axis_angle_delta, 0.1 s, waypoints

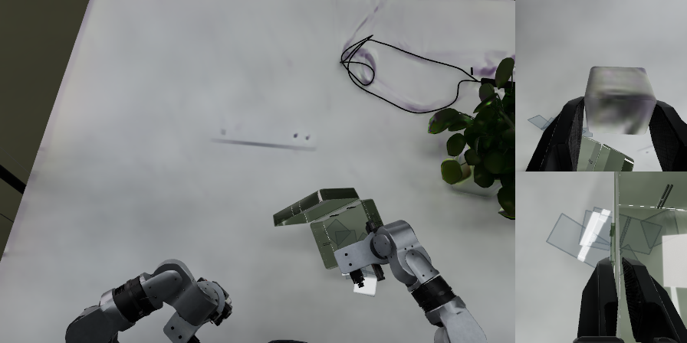R 308 -164 129, 6 12 -99, 90 43 10, 8. L 177 132 192, 16 -12 -98, 63 78 1, 43. Camera 60 55 1057, 42 3 -91, 9 -100 2

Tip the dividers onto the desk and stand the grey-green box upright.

right position: -1.8 2.3 -0.2; rotation: 0.81 0.41 -0.42 7.9; gripper: 0.0
left position: -0.1 0.0 0.0; rotation: -0.05 -0.08 -1.00 0.6; gripper: 2.7
